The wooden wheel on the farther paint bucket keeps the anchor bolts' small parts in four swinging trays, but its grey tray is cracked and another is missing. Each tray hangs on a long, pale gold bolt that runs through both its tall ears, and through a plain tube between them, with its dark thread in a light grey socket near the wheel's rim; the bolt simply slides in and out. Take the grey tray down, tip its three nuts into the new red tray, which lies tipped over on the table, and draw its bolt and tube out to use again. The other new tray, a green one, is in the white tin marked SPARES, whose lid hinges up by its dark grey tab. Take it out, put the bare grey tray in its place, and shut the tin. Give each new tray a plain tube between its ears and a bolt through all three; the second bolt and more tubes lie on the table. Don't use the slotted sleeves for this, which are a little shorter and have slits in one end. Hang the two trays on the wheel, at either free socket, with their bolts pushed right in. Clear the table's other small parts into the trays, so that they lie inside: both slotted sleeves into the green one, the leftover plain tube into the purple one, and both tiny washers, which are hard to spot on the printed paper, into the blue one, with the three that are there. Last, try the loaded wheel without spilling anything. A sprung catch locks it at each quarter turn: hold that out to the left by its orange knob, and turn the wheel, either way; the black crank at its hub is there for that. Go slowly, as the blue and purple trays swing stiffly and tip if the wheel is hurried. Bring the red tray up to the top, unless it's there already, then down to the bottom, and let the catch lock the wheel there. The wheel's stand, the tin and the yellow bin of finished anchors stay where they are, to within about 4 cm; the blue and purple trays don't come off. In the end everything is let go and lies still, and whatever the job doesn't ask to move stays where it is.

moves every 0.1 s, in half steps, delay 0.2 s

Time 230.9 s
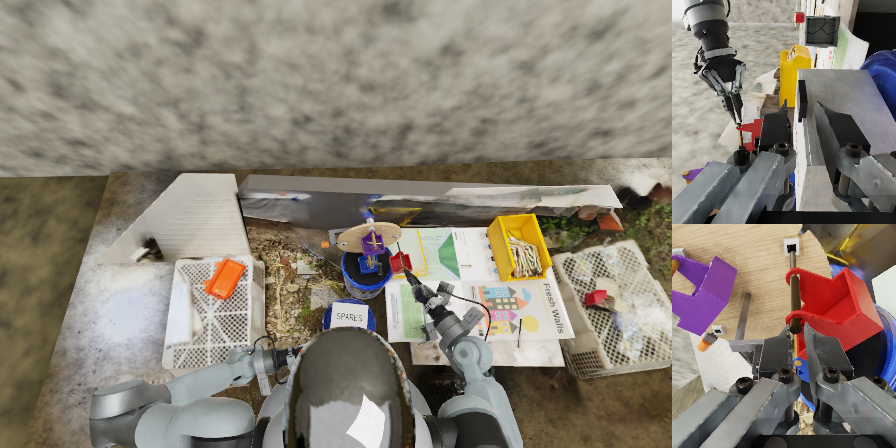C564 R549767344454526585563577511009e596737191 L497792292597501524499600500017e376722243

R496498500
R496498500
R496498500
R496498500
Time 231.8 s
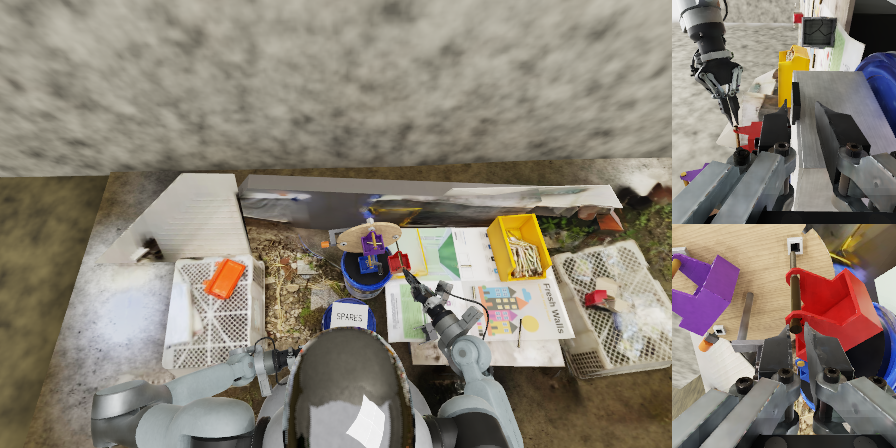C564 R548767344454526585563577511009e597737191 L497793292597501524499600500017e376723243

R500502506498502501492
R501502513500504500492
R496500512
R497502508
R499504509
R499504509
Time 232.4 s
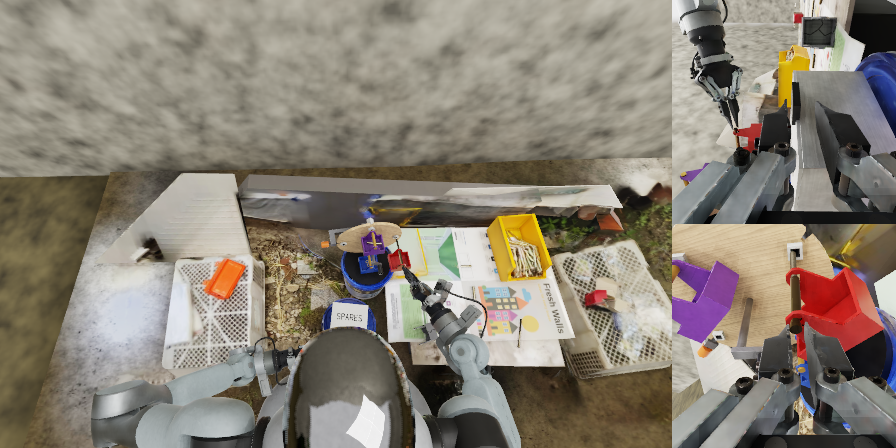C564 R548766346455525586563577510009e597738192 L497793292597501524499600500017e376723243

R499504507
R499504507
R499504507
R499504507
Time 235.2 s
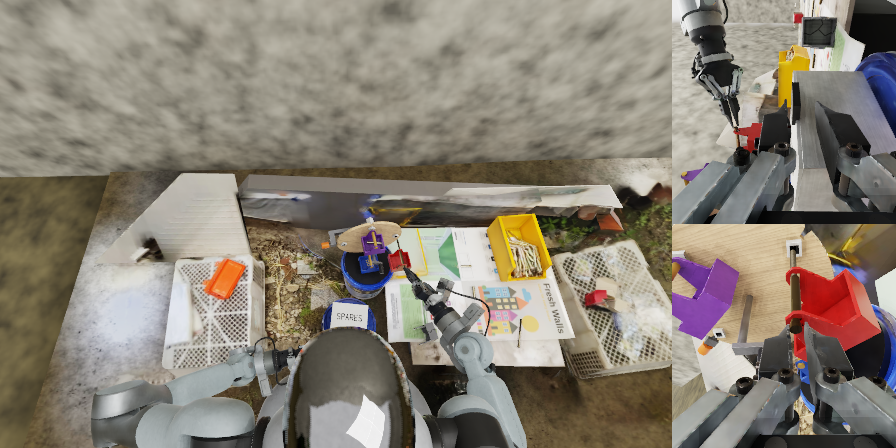C564 R549767346453526584562577511008e600736193 L497793292597501524499600500017e376723243

R499504498
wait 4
R499502507
R499502513
R501500513
R501500508
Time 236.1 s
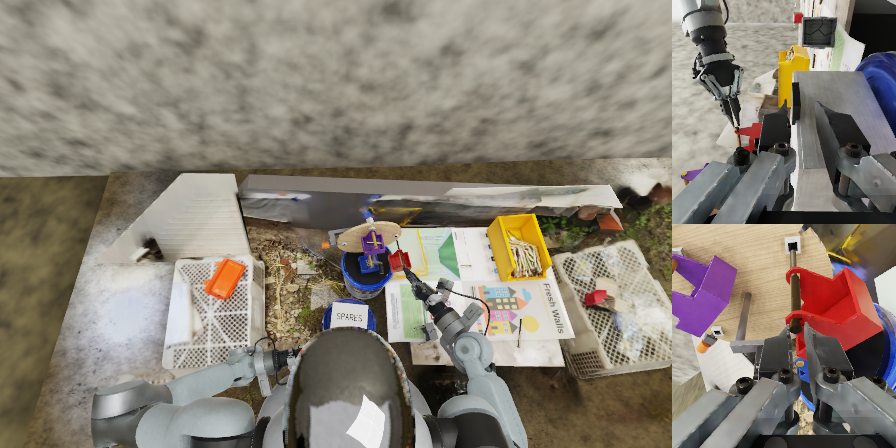C564 R549767347452526584562577511008e601736194 L497793292597501524499600500017e376723243

R499500509
R500500511e512500514
R499500509e514498514
R499500509
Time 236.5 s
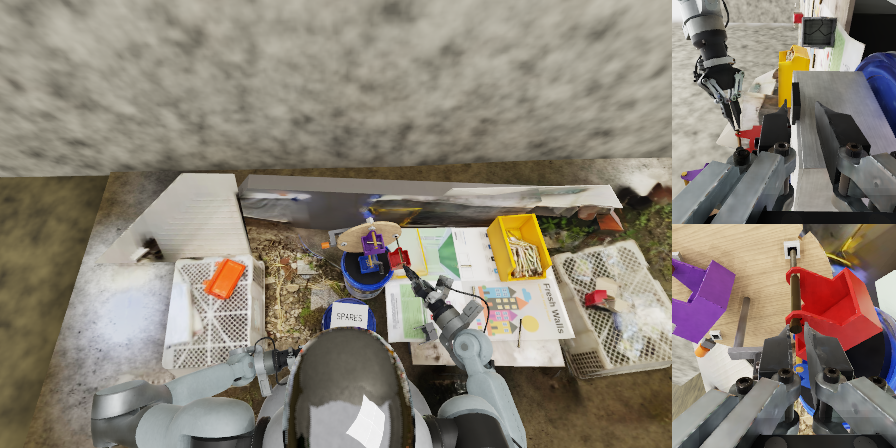C564 R549767348452526584562578511008e601737196 L497793292597501524499600500017e376723243

R499498509
R499498509
R499500509
R500500506
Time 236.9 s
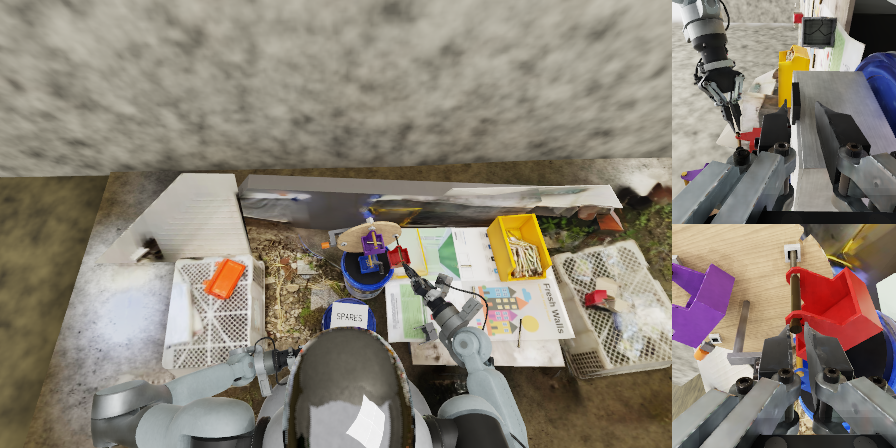C564 R549767349452526584562577511008e603737198 L497793292597501524499600500017e376723243

R502500504
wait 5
R501500508
R498500516
R498500520
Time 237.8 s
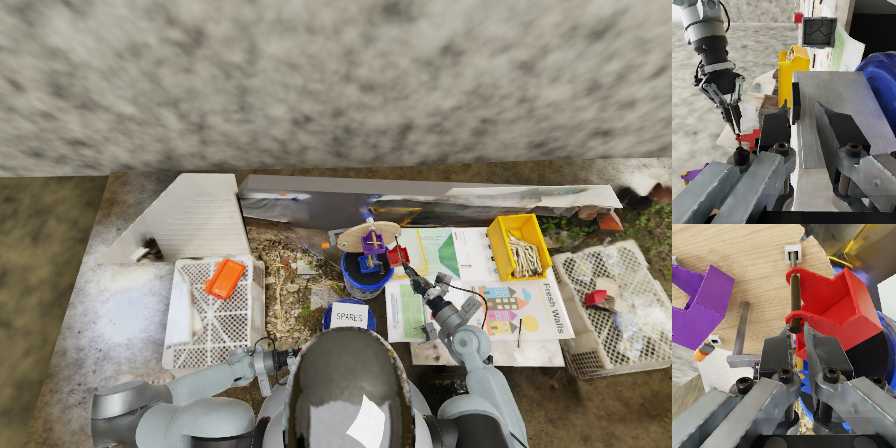C564 R548767350452526584562577511008e603738199 L497793292597501524499600500017e376723243

R497500519
R498500512
R497498510
R497500510
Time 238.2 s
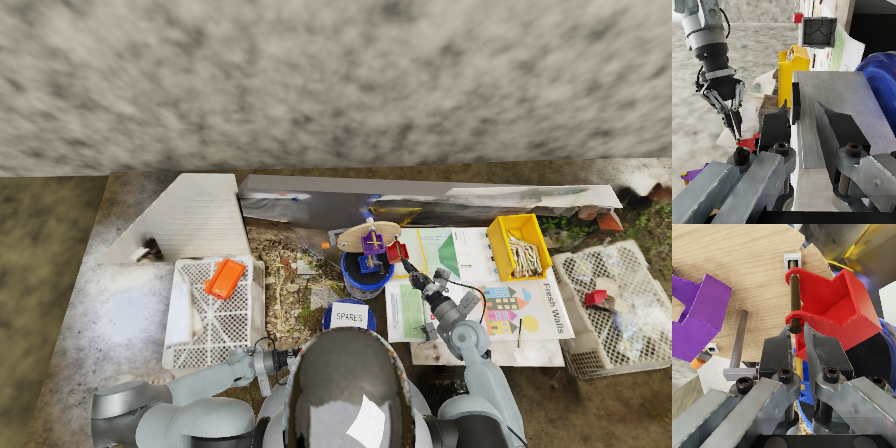C564 R548767354452526584562577511009e603740202 L497793292597501524499600500017e376723243

R498500512e509502516
R499500507e511498511
R499500507
R499500507
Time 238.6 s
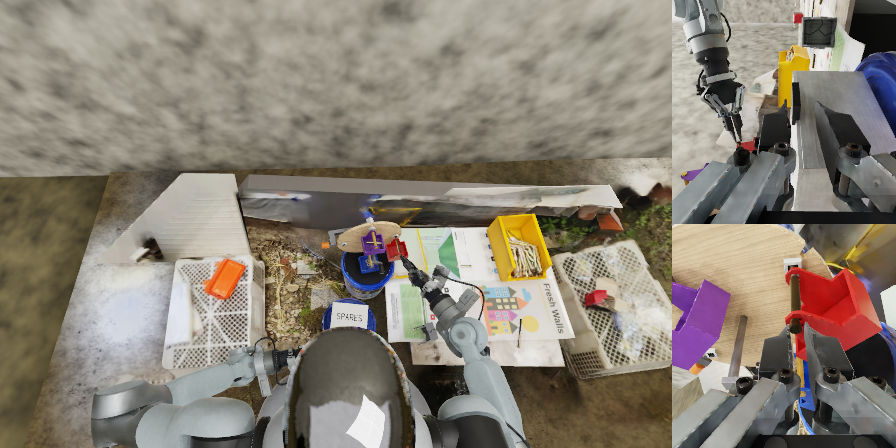C564 R547767356453526584562577511009e603741204 L497793292597501524499600500017e376723243

R499498507
R499498507
R498500505
hold
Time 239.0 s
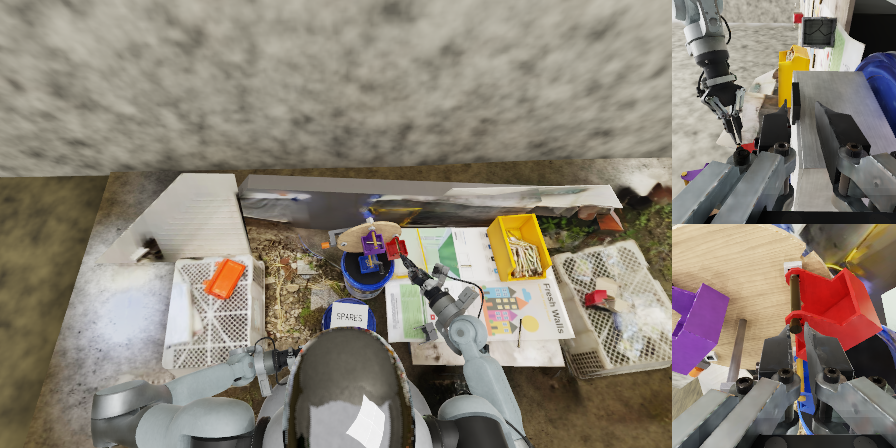C564 R547767357453526584562577511009e604741205 L497793292597501524499600500017e376723243

hold
hold
R500498500500498500514
R500498500500498500512
R500498500500500500510
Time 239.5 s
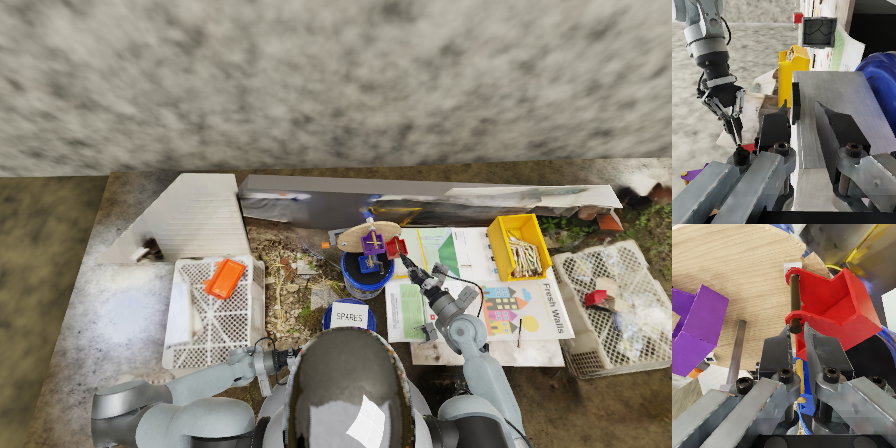C564 R547767357452527584562578511009e604741206 L497793292597501524499600500017e376723243

hold
hold
R497498499
R497498499
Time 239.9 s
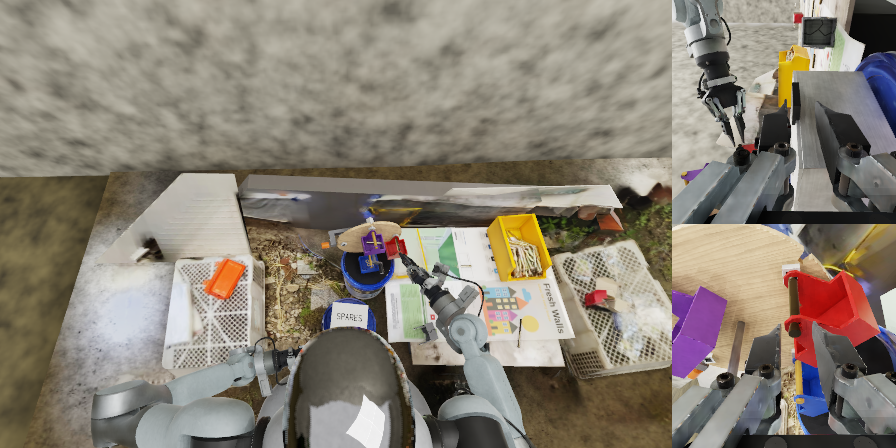C564 R547767357452527584562577511019e604741206 L497793292597501524499600500017e377723243

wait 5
L513500512501500497500
L524500521
L521498520
L515498515
L517500510
L519498510
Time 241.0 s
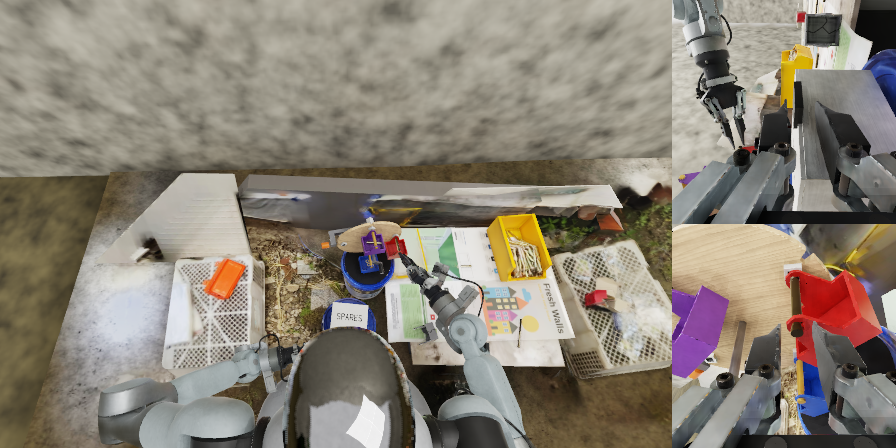C564 R547767357452527584562577511019e604741206 L501794294597500524500600501017e378726244

L512496508
L510496509
L512498508
L516496507
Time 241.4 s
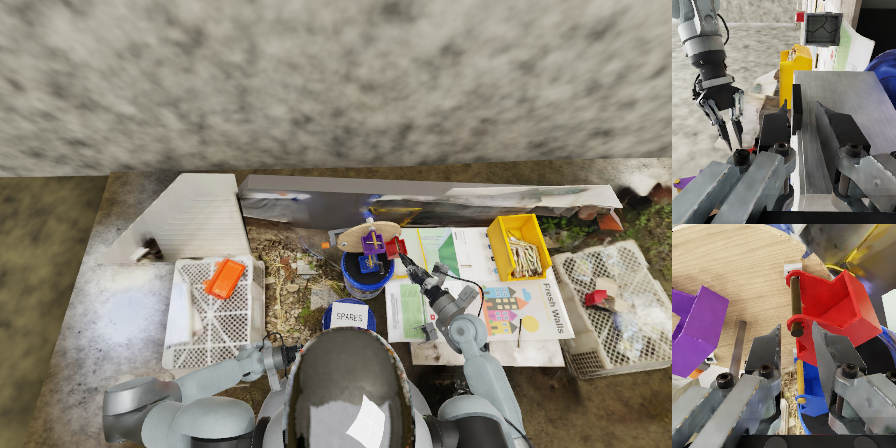C564 R547767357452527584562577511019e604741206 L504794295597500524499600501017e379727245

L516496507
L509496505
L502496506
L500498504
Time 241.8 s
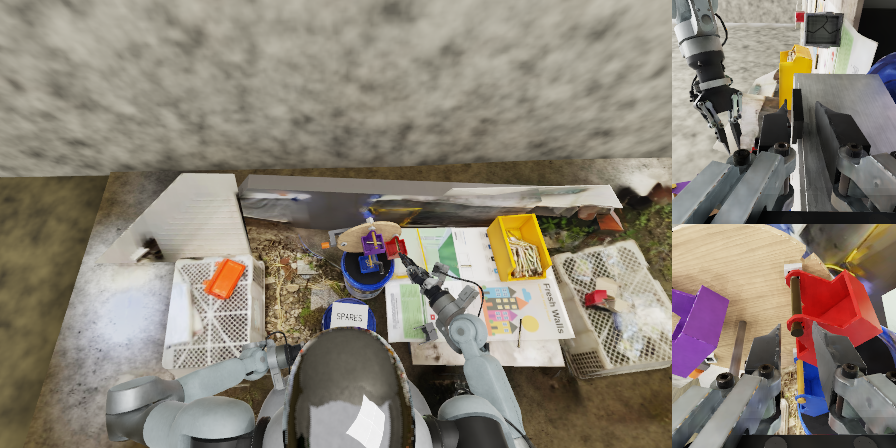C564 R547767357452527584562577511019e604741206 L506794296597500524500600501017e380728245

L500498504
L500498504
L500498504
hold
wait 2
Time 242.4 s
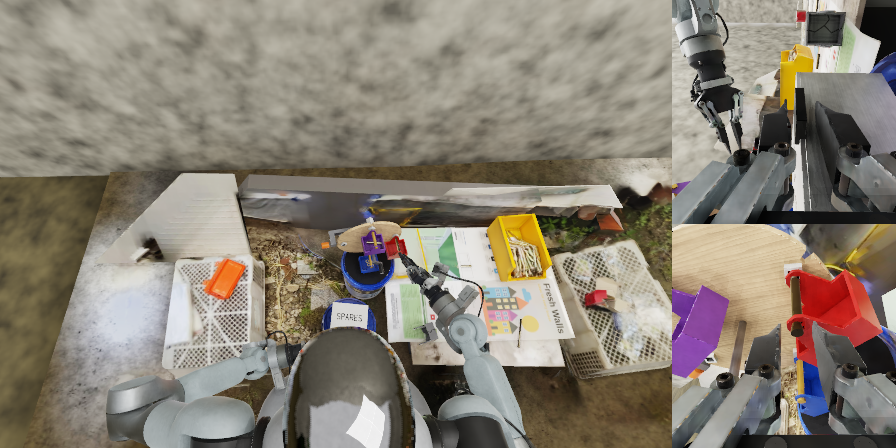C564 R547767357452527584562577511019e604741206 L507793296597500524500600501017e380728245

L500500500500500500483
L500500500500500500483
L500500500500500500489
L500500500500500500495
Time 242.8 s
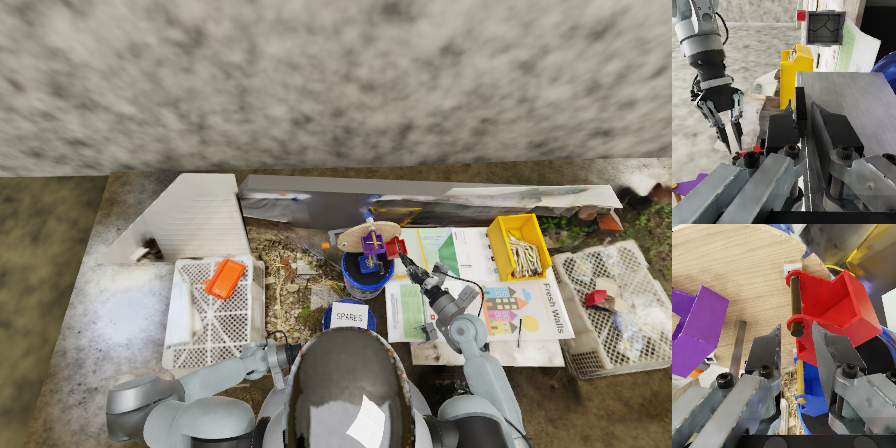C564 R547767357452527584562577511019e604741205 L507793296597500524500600501006e380728245

L500500500500500500495
L500500500500500500495
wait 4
R504500472 L500494500494500500495
R507500443501498497500 L500488500487500501495
R503508443501488487500 L499478503479500502495
R498508458500478478500 L499470503471500503495
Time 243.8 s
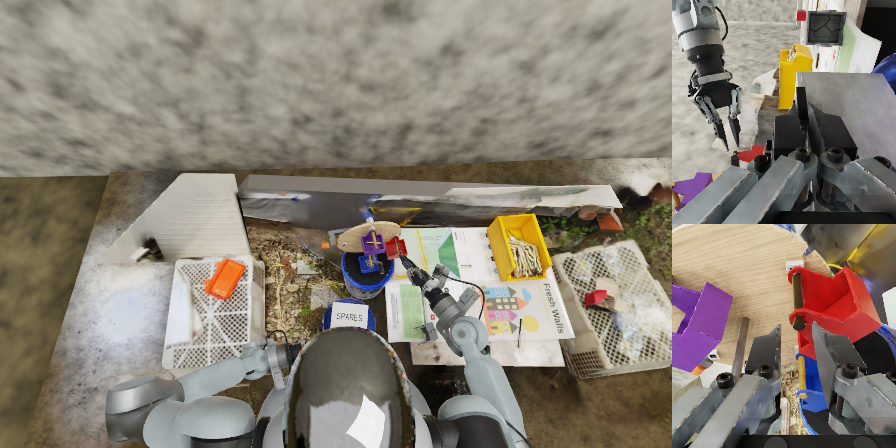C564 R548767352452526584562577511019e606738203 L507792296597501524499600496006e379726245

R496506474500472474500 L500464504465502504495
R494508481500470474500 L500462506463502504495
R496506484500472474500 L500462511465502504495
R498508486501472471500 L500460511465500504495
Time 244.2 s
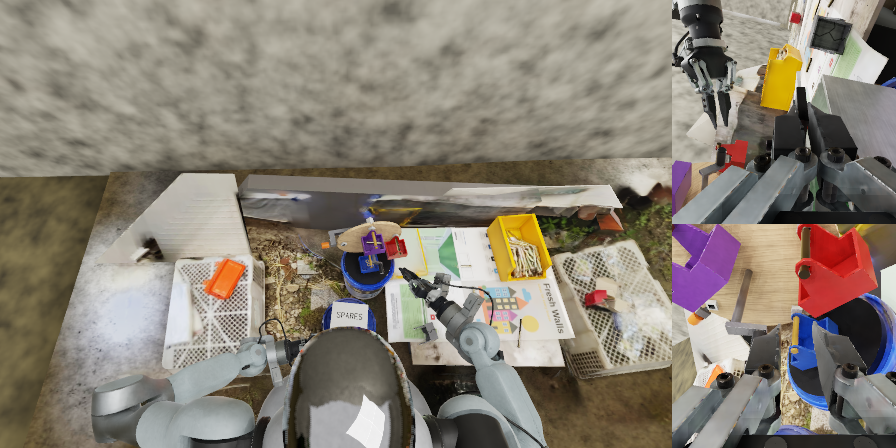C564 R546768345442535574570567524019e615729203 L507786298597510522497596472006e375720246

R496506484499472472500e572434555 L502462514463500504495
R493504483500470474500e575424562 L500462517463502504495
R492506481500470474500 L502466521465502504495
R494508481498472473500 L501468523465500504495
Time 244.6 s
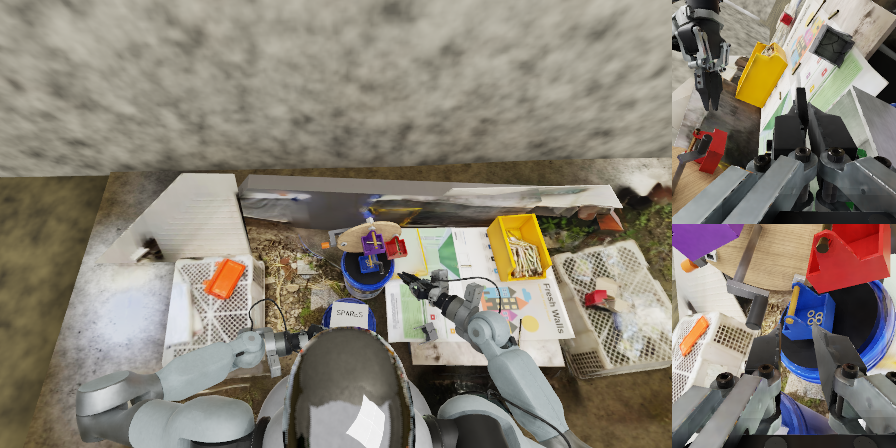C564 R545769342436546561575553539019e626719213 L507779301597518518494584446006e372714247

R496506480498472473500e550422568 L502470525465500504495
R494502481498470475500e550412575 L502470527465502504495
R495506476498470473500 L501474530463500504495
R495506476499470472500 L502476532463500504495
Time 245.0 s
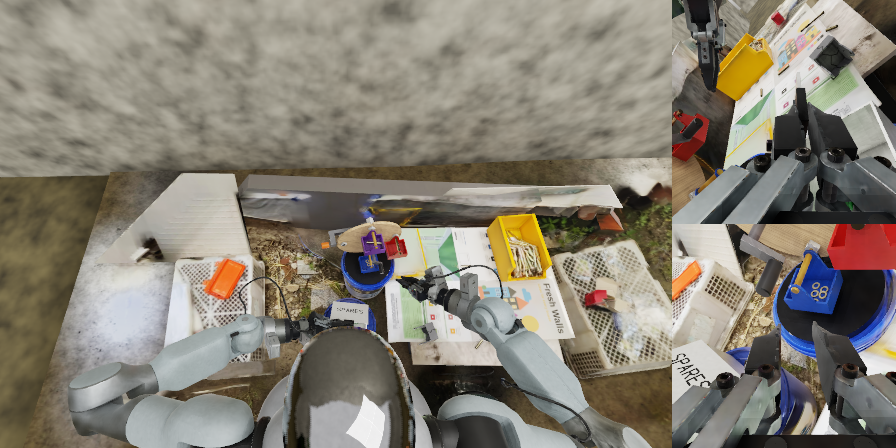C564 R544771337434559547574541553019e636706224 L507773306596525512492566426006e371710251

R493502477500470474500e517458552 L503480533465502504495
R495502476500472474500e511464549 L503482533465502504495
R498504473500472474500 L504484537463500504495
R492502471499470477500 L504486537463500504495
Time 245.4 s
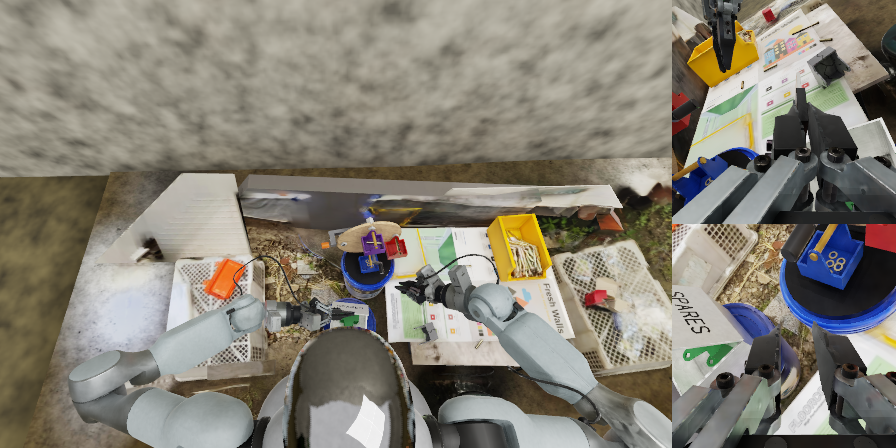C564 R542772333438570535569529566019e639698234 L508769311596529505490546412006e372709256

R491502473501472476500 L503490540465500504495e519520531
R496504474502472473500 L503492540465500504495e522522532
R498504468501470471500 L504494542465500504495
R498506464501468470500e498400585 L504496542463500504495
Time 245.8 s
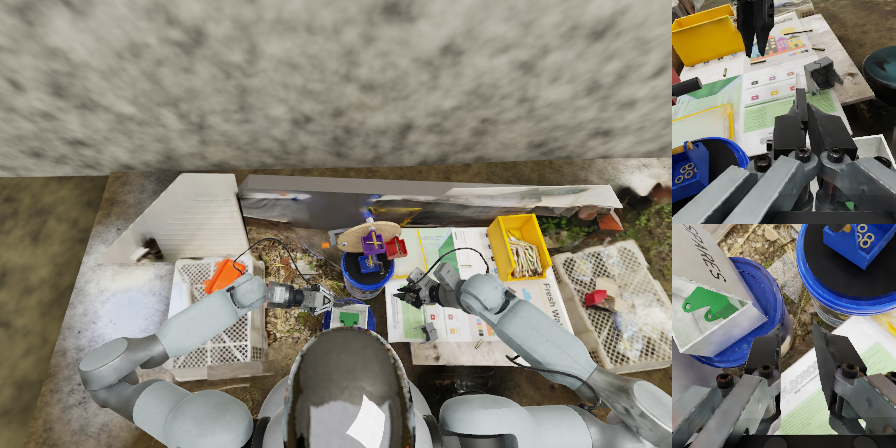C564 R541773327444580523559519579019e641692243 L509767319595532496489520403006e375711264

R503508460501464465500e488380602 L503500544463500504495
R509508453500460459500e474350621 L503504544463500504495
R518510449502454452500e459332633 L501506539471500503495
R533512448502452447500e441314641 L499506530477498503495
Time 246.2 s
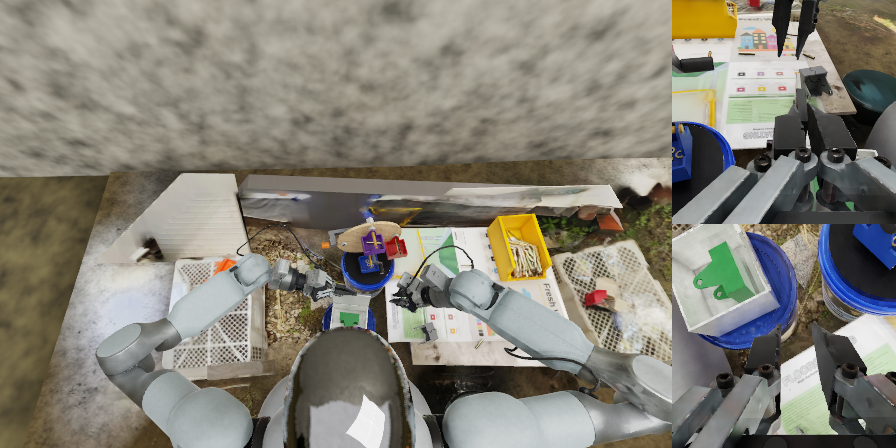C564 R535774321450585514547514587019e639680258 L510766327593533485488488401006e381715273

R547512451503454445500e427312633 L499504520488498503495
R558510461505462448500e422328612 L499500509
R550506475505472459500e430370578 L500500504
R522502491503486481500
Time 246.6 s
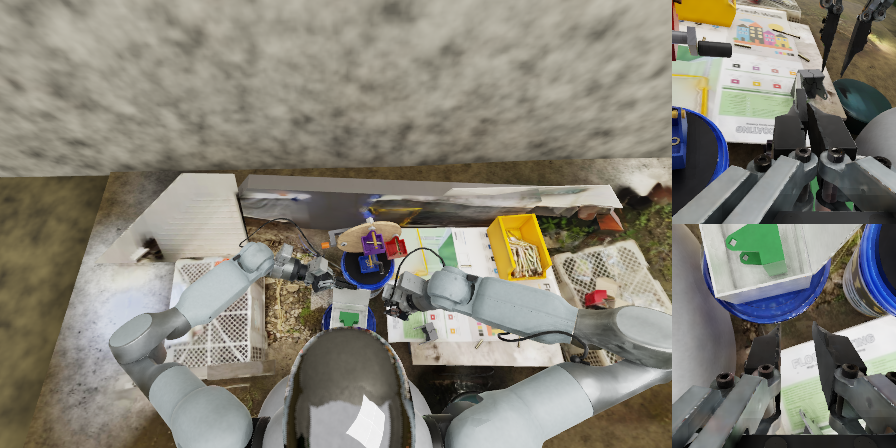C564 R536775313470595504526504597019e632663275 L510767330593532482489478403006e384716277

R503502490501492493500
R501502491501492493500e464458528
R501502491501490491500e450446537
R504500494500490489500
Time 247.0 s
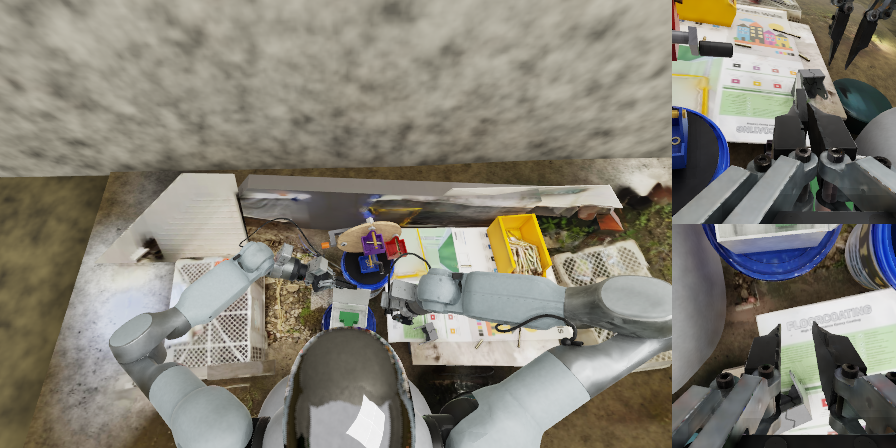C564 R538776310478597503519501598019e624650284 L510767330593532482489478403006e384716277

R501502493501490491500
R499500492501490491500e453460528
R498500496502494495500e461464520
R503500503
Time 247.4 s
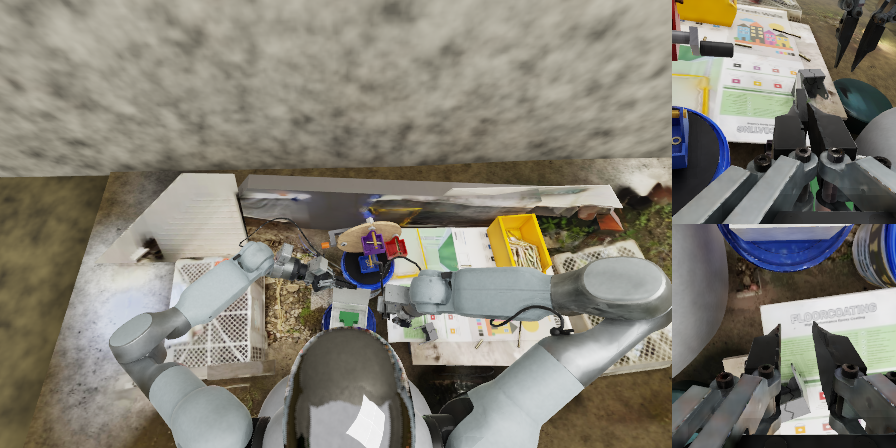C564 R537776308484599501511501599019e616642290 L510767331593533482489478403006e384716277

R503502501
R501500502
hold
L500500500500500500514
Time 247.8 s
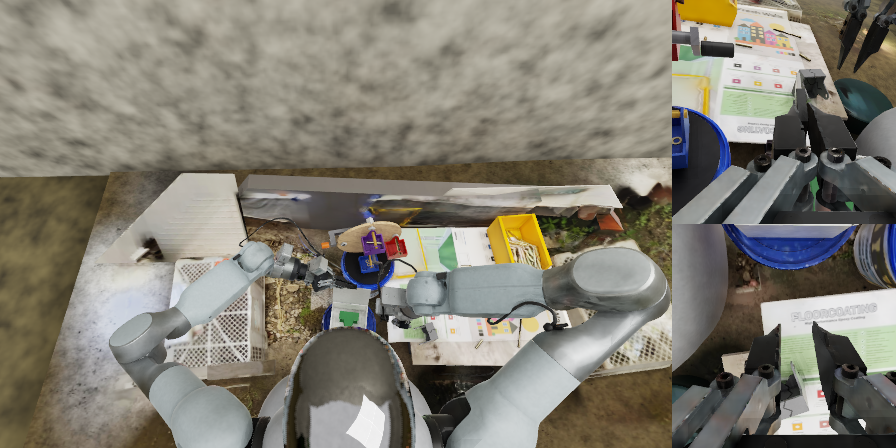C564 R538776308486599502510500600019e612639292 L510767331593533482489478403006e384716277

L500500500500500500512
L499500498499500498510
hold
L498502496
L500502496
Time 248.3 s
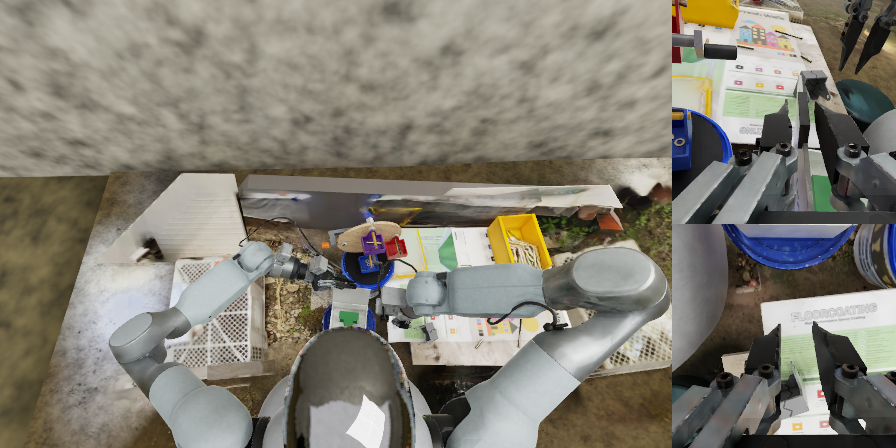C564 R538776308486599502510500600019e612639293 L510767331593532483489479403016e384716277

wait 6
R490506502501484497540 L478488505
R477510503504468494540 L458478508
R471512503505462491540e411466552 L438472519
R468512502506462493526e401460549 L435472520
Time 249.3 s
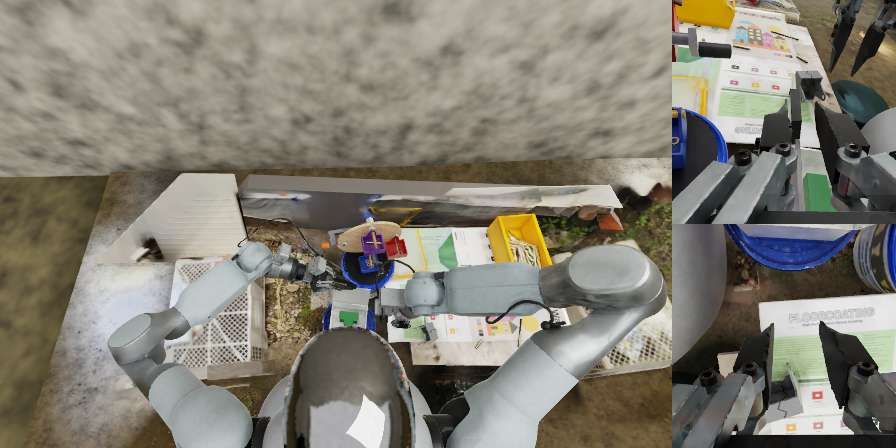C564 R537777308487599502502498600037e609637294 L508766331593531482488478403016e383715276

R486508503504476494515 L457482516
R491508504504480494507 L457484516501500502500
R484510504504476494500e423474523 L444480512
R479510502502476495500e414470522 L439480520
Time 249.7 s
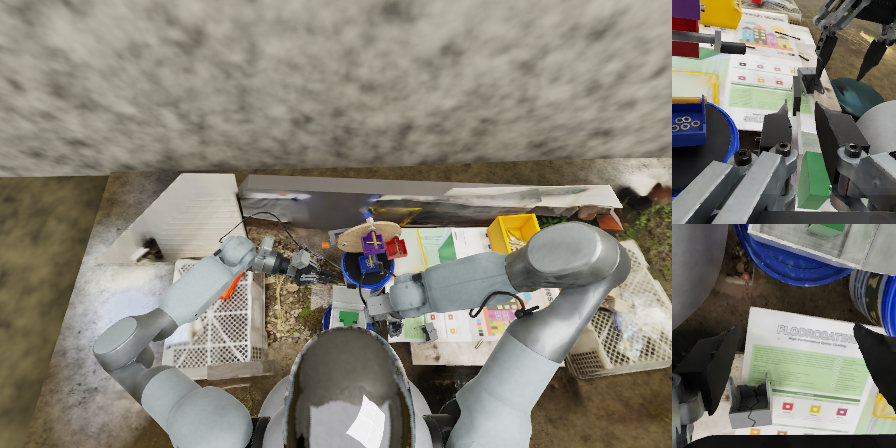C564 R532779309491600503479495598072e592631303 L497761333593531481488478403016e379711274

R485508506504474494500 L439480520
R483510507506472493500 L436478518501502502500
R484508502504476494500 L439480520
R477510501504472494500 L469488515
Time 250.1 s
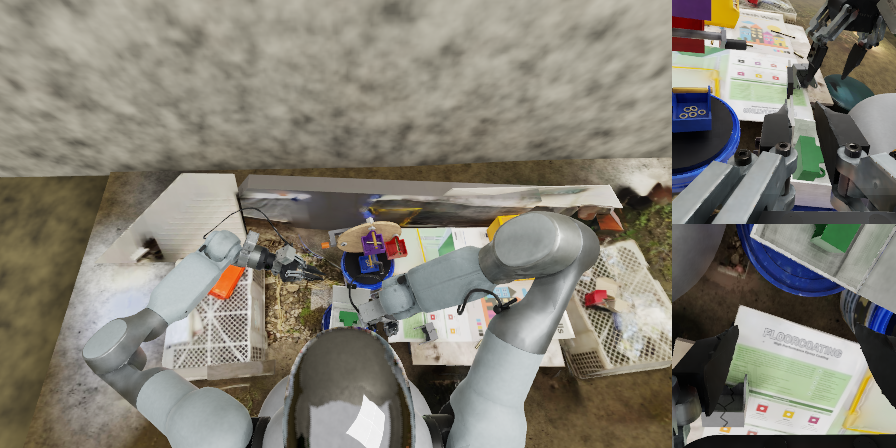C564 R528781309494600505461493592072e579628307 L484756335593532480487478403016e377707272

R471512503506464493500 L491498506
R468514502506460493500
R468514502505462491500e460518518
R469514504505462491500e472526520
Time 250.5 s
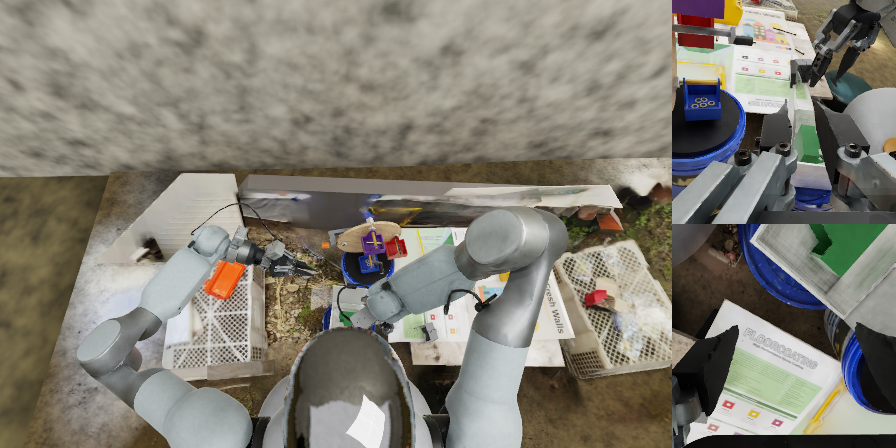C564 R523783309497600508440492579072e569629310 L480755337592533481488478403016e376706272

R464514502504462494500
R467514503506462493500
R468514502506462493500e470526517
R470514501505462491500e486534519
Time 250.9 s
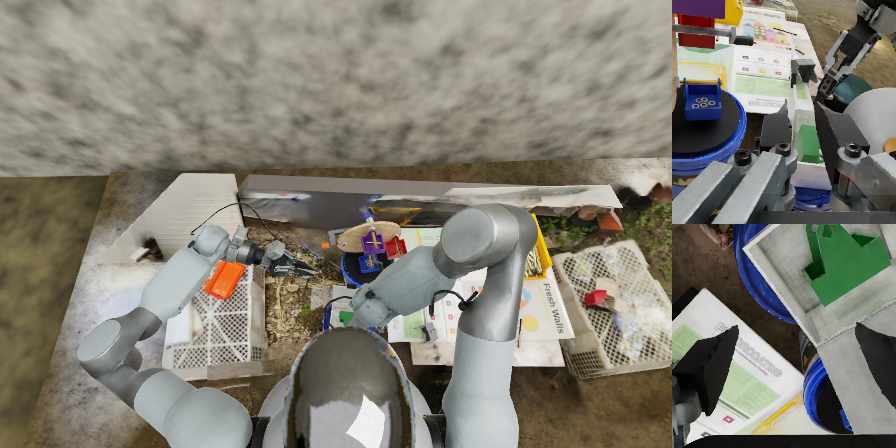C564 R517786310500599512420493559072e560632313 L480755337593533481488478403016e376705272

R466514501504464494500 Le497486503
R477508501503478497500 Le495484504
R484506502503480497500e503526512
R482508503504476494500e511534517
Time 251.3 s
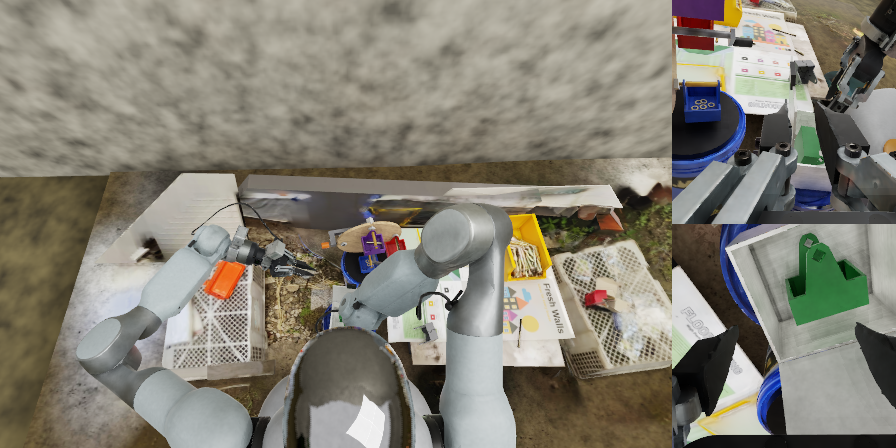C564 R512788310501599515408495539072e555636315 L481755337592533480487478403016e376705272

R476510499503480497500
R485506500502488499500
R490504502501490497500e515524511
R490504502501488497500e523532514
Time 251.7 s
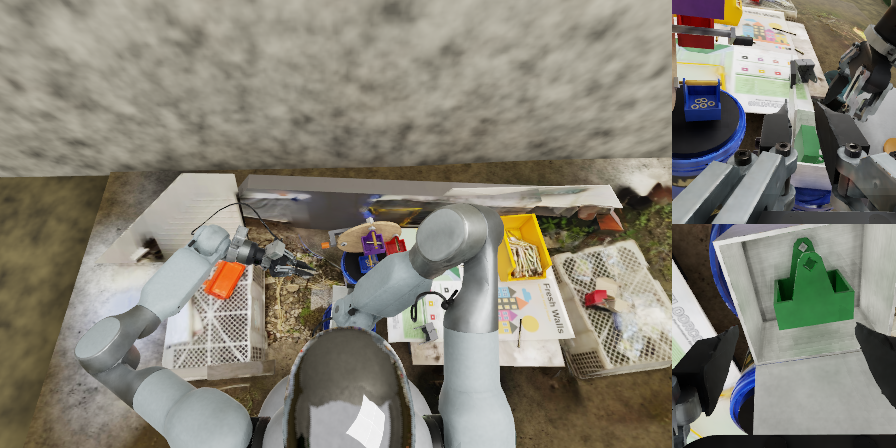C564 R509789311502598518404497526072e554640317 L480755337592533481487478403016e375704273

R485506500500488500500
R487504499502488499500
R488504503503488497500e511528511 Le497486503
R492504501503488497500e523538514 Le497486503
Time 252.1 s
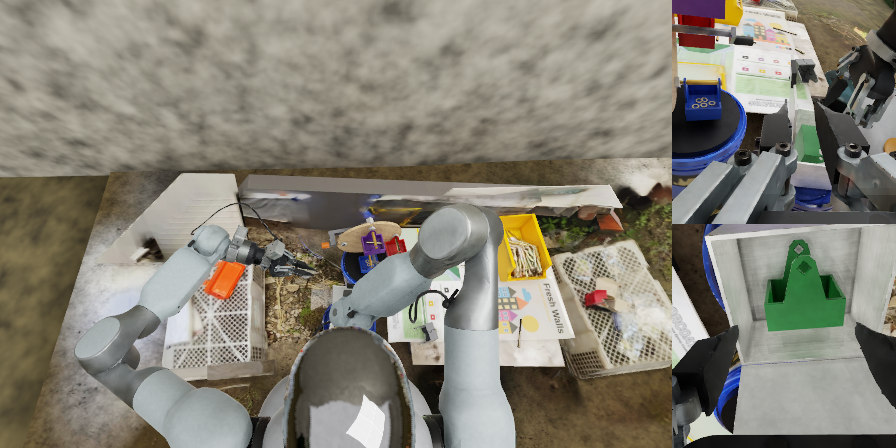C564 R507790311501598519401498516072e556644319 L480755337592533481488478403016e375703273

R491504499
R495502498
hold
hold
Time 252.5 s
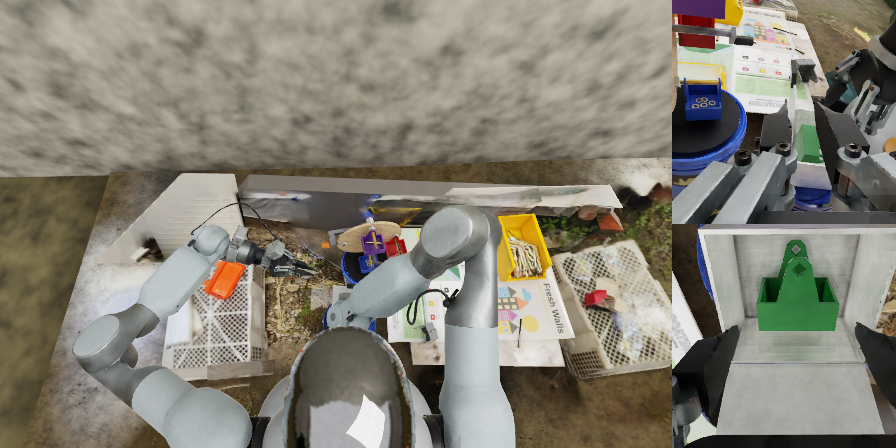C564 R506791311502598520401500511072e557648320 L480755337592533481488478403016e375702273

R498520505
R497536508
R500534506e528558515
R500528506e542562513
R498526501
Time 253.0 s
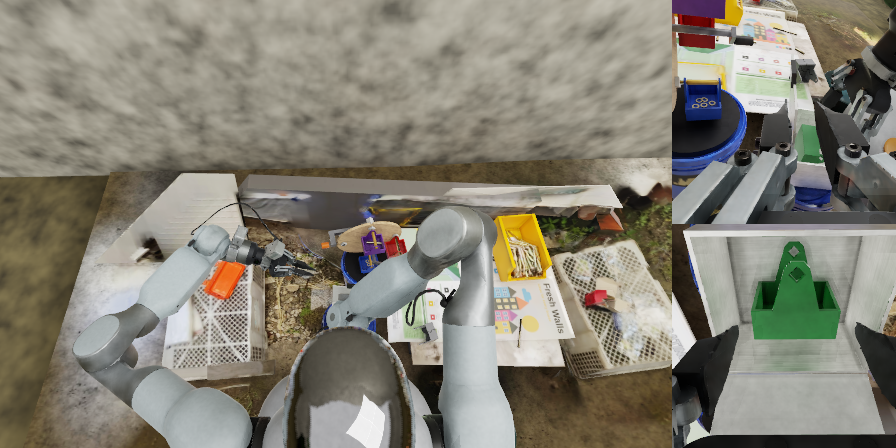C564 R506795312502598521400500510072e557652322 L480755337592533481488478403016e375702273

R497522503
R500512504e532538504
R500512504e540546503
R499514498
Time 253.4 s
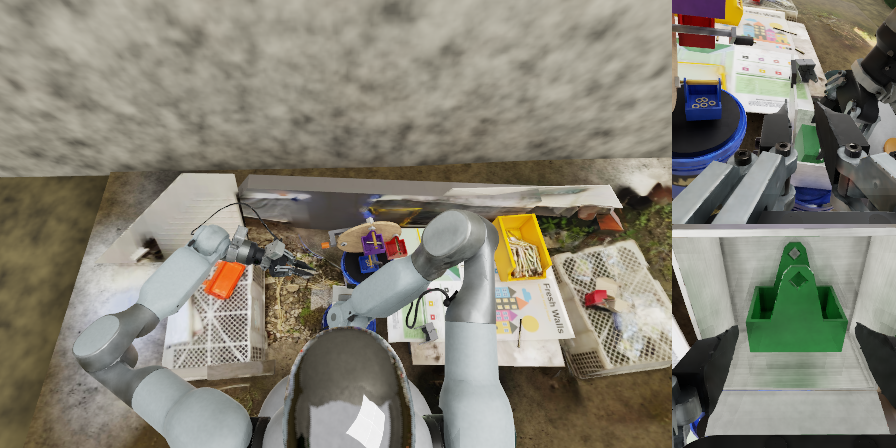C564 R506799313502598521401500511072e561660323 L480755337592533481488478403016e375702273

R498512501
R499510503e526534500
R500512504e532542500
R499514498
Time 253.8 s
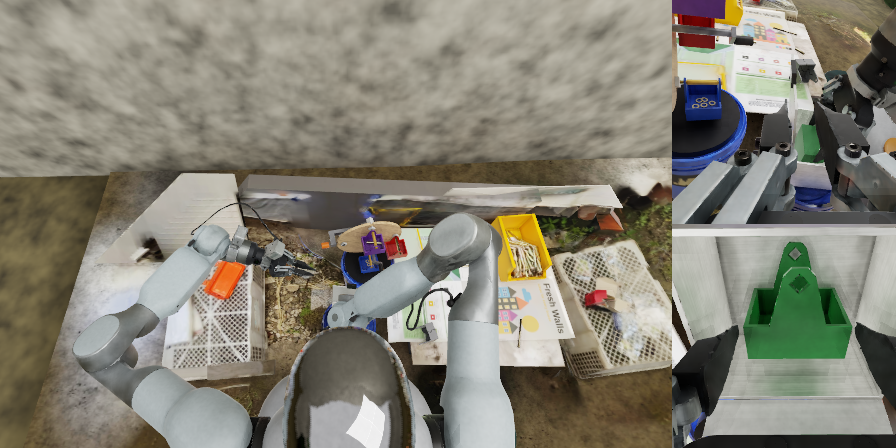C564 R506801314502598521401500510072e566667324 L480755337592533481488478403016e375702273

R498508501
Re510510498
Re510508498
hold
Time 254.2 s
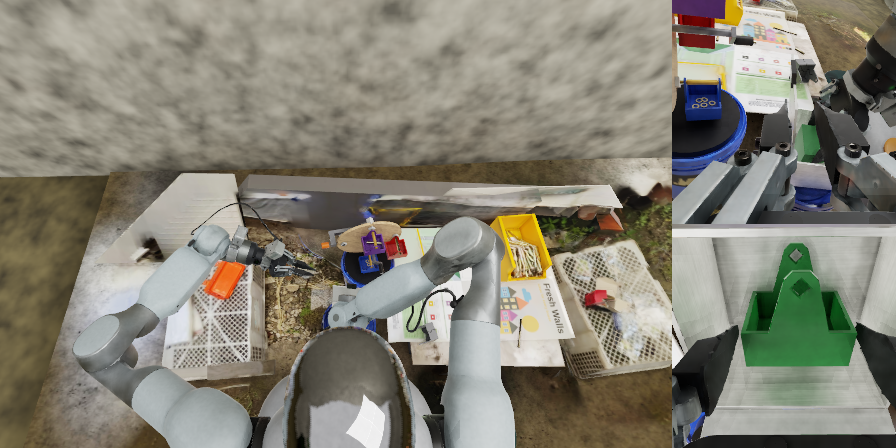C564 R506803313502598520401500511072e569672324 L480755337592533481488478403016e375702273

hold
hold
R500500500500500500495
R500500500500500500495
R500500500500500500495
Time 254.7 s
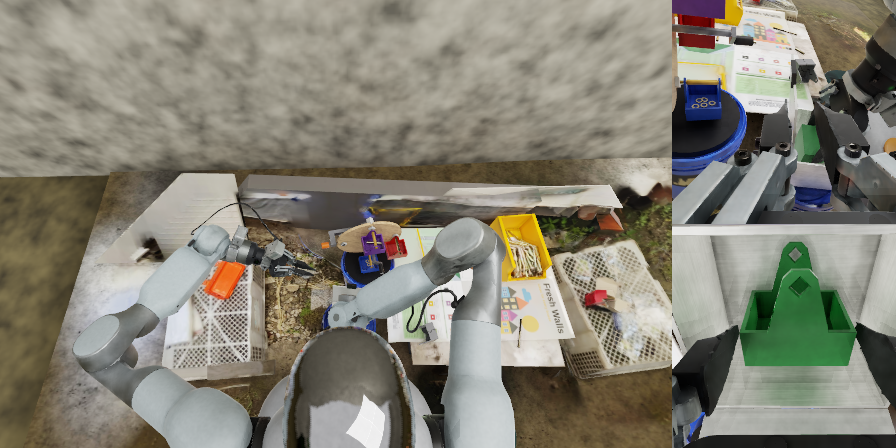C564 R506803313502598520401500511072e570673324 L480755337592533481488478403016e375702273

R500500500500500500495
R500500500500500500495
R500500500500500500495
R500500500500500500495
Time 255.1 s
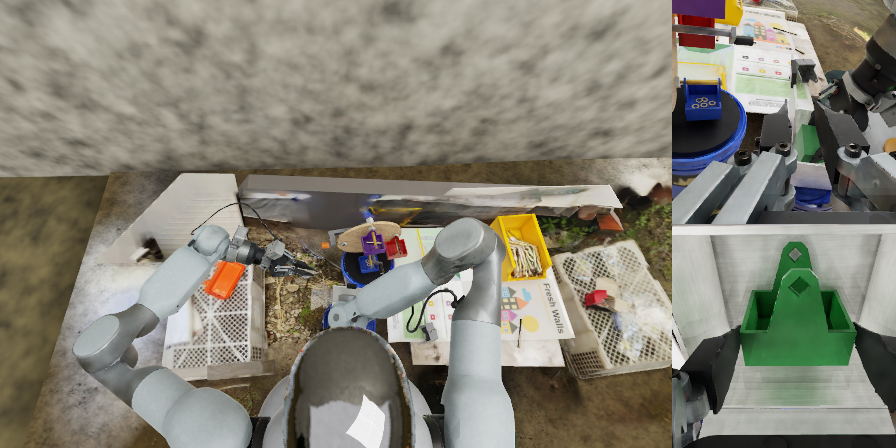C564 R506803313502598520401500511065e570673324 L480755337592533481488478403016e375702273

R500500500500500500495
R500500500500500500495
R500500500500500500495
R500500500500500500508
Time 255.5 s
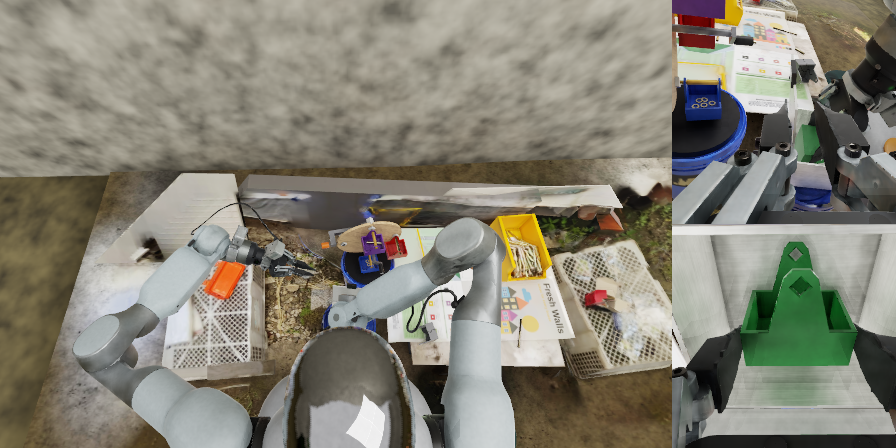C564 R506803313502598520401500511064e570673324 L480755337592533481488478403016e375702273

hold
hold
hold
R500468500
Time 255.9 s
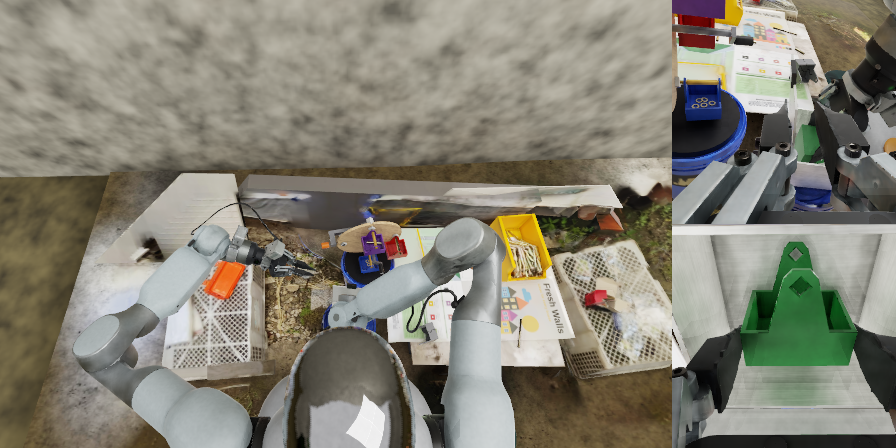C564 R506803313502598520401500511064e571671323 L480755337592533481488478403016e375702273

R500436500
R496418502e547470487
R497418499e550478486
R500432496499504507500
R504442494499508509500
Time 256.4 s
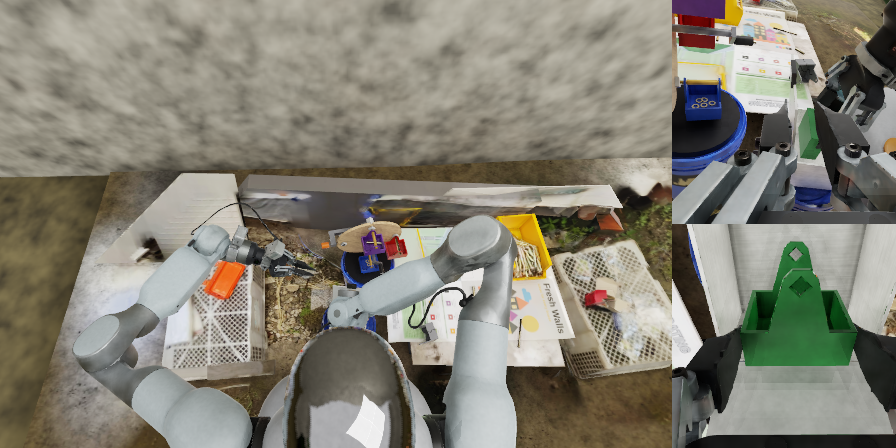C564 R506789314503598520401500512064e577667322 L480755337592533481488478403016e375702273

R519466494498518512500
R525480492496528517500
R535492490496532521500e602536458
R534496488496532521500e604544449
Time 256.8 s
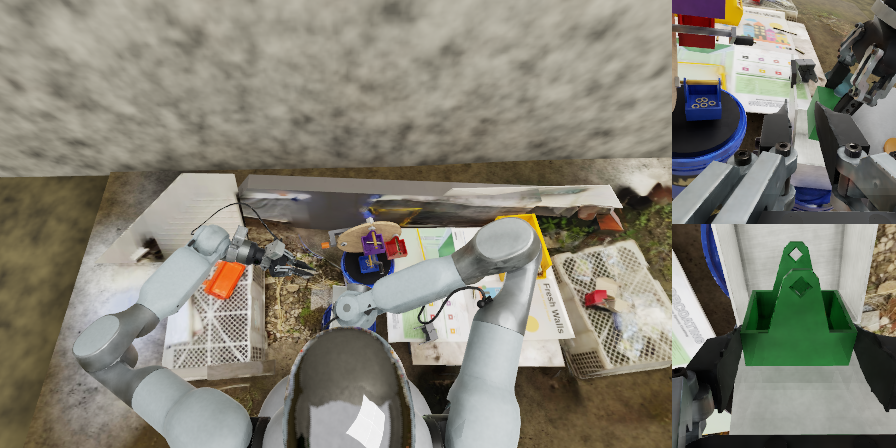C564 R508782314498598520402493521064e587665318 L480755337592533481488478403016e375702273

R534498484496534521500
R531496487496534521500
R533496486496534521500
R532496489496534521500
